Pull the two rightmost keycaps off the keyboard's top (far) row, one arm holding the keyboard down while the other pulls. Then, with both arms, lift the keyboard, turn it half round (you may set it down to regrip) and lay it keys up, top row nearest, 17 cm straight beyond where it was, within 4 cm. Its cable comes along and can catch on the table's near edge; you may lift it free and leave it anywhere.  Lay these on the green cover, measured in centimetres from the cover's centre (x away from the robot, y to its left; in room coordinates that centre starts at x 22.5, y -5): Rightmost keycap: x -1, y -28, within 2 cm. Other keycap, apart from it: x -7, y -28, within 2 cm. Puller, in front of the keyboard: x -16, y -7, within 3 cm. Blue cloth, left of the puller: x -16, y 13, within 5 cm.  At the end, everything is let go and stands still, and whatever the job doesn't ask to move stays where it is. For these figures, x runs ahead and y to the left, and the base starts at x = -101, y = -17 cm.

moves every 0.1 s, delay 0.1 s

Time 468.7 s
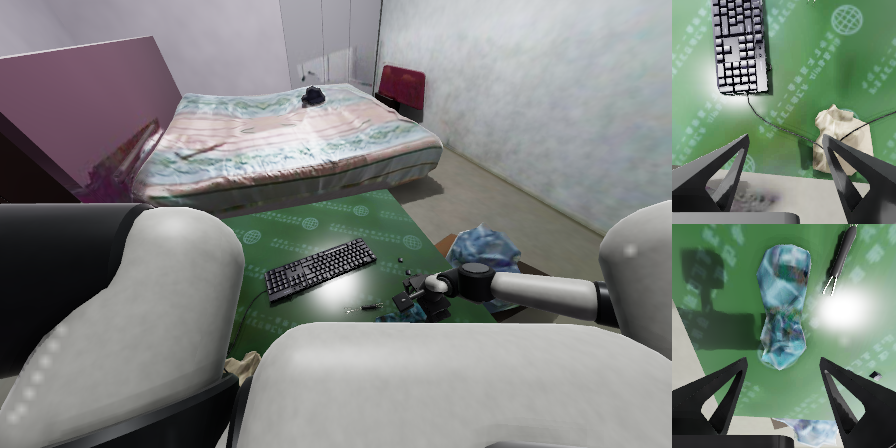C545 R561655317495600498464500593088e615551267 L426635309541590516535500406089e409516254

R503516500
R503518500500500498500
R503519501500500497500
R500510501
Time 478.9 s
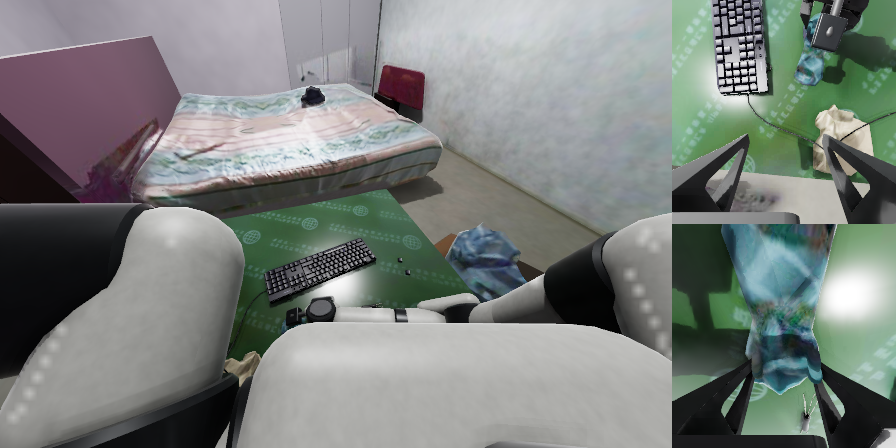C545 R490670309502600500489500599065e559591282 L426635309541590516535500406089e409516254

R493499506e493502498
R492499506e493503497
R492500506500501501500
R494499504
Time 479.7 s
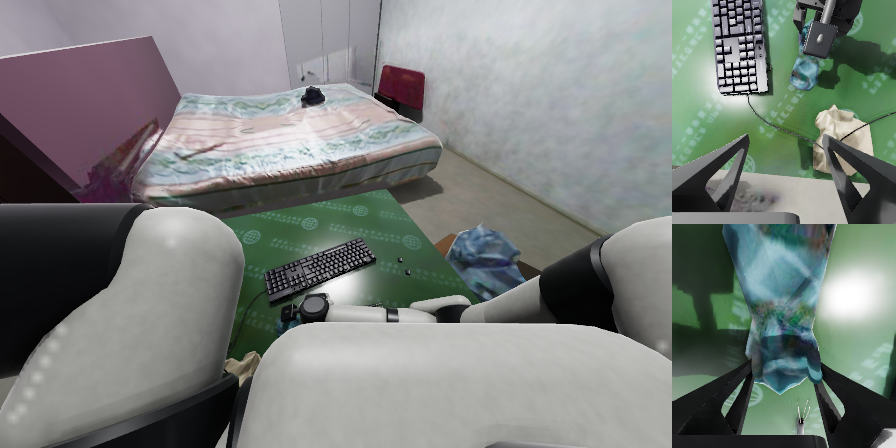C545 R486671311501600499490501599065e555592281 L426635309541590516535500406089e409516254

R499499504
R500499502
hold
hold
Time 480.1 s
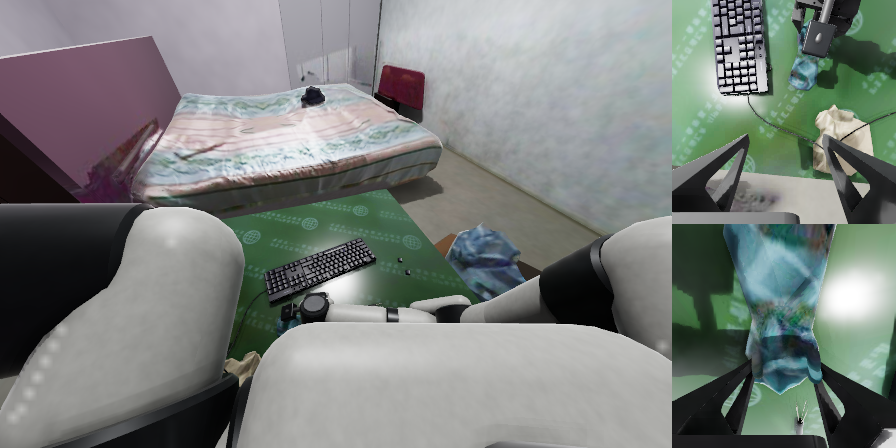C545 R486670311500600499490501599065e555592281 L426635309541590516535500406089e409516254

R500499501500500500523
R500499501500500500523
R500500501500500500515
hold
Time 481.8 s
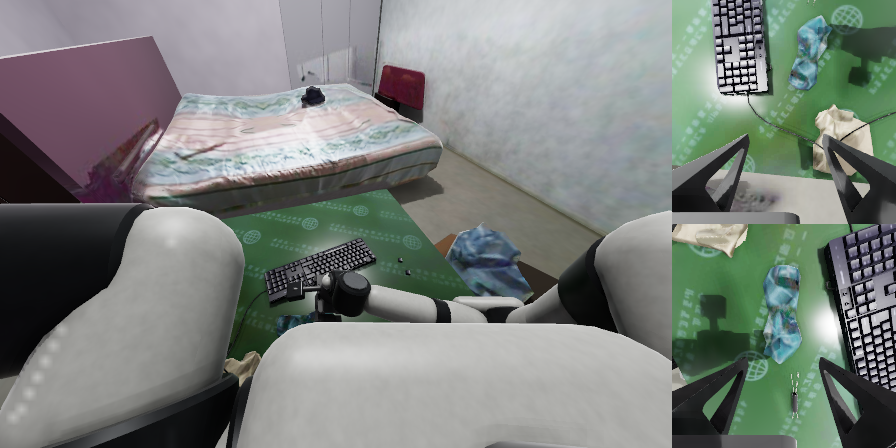C545 R487645312473596497490500599086e575590279 L426635309541590516535500406089e409516254

R500501498
R500501498
hold
hold
hold
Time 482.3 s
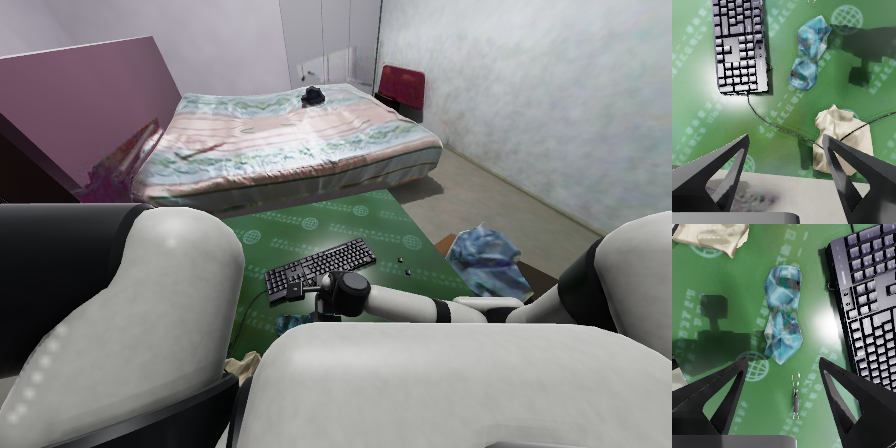C545 R487645312472596497490501599086e575590279 L426635309541590516535500406089e409516254

hold
hold
hold
hold
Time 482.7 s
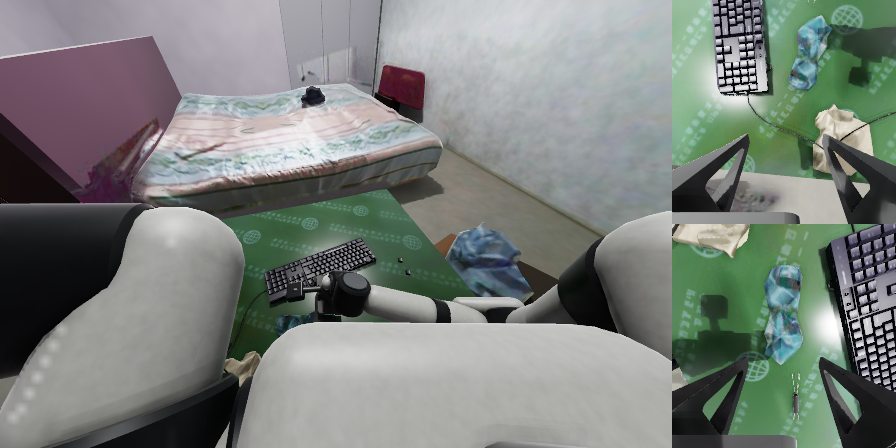C545 R487646312472596496490501599086e575590279 L426635309541590516535500406089e409516254

hold
hold
hold
hold
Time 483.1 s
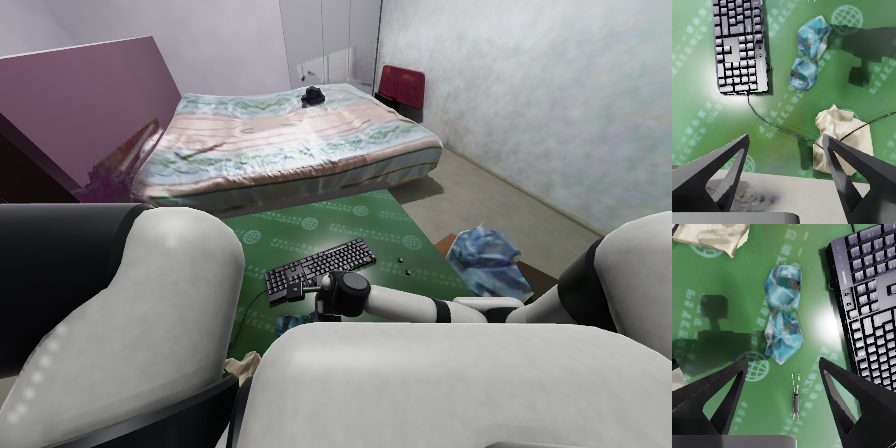C545 R487646312472596496490501599086e575590279 L426635309541590516535500406089e409516254

hold
hold
hold
hold
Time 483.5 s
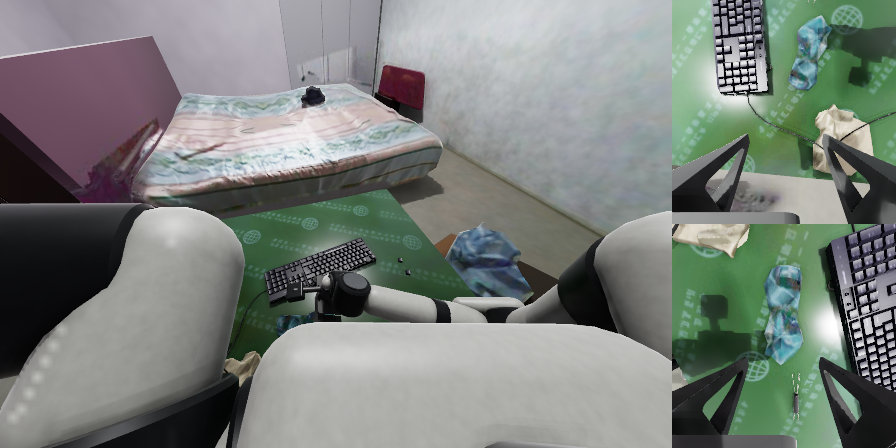C545 R487646312472596496490501599086e575590279 L426635309541590516535500406089e409516254

done
